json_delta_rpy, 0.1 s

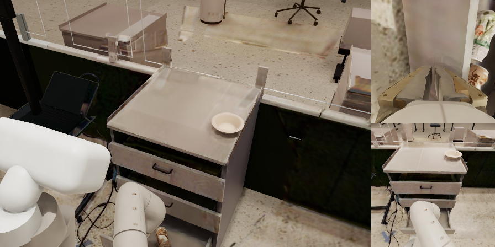R 456 142 143, 67 -2 -74, 74 -3 67, 0. Camera -232 -425 1678, 73 29 -62, 38 -93 2

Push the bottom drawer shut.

{"arm": {"position": {"x": 12.9, "y": -0.8, "z": -1.3}, "rotation": {"roll": 0.2, "pitch": 0.3, "yaw": -0.2}}}
